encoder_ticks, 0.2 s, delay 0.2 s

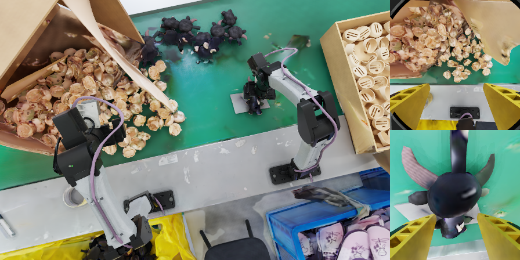R joints 12 115 75 -53 0 25, 337 -230 4, -5 -1 -100, -23 -97 2, 70. L joints 12 77 98 -84 5 11, 271 344 306, 47 2 -88, 0 -100 -2, 94. Camera 78 92 1094, 16 -3 -99, -21 -98 0
2180,3355,2901,1444,2048,2330,70,2189,2920,3167,1090,2103,2176,94

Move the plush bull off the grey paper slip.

2182,3362,2897,1479,2048,2333,59,2189,2920,3167,1090,2103,2176,94
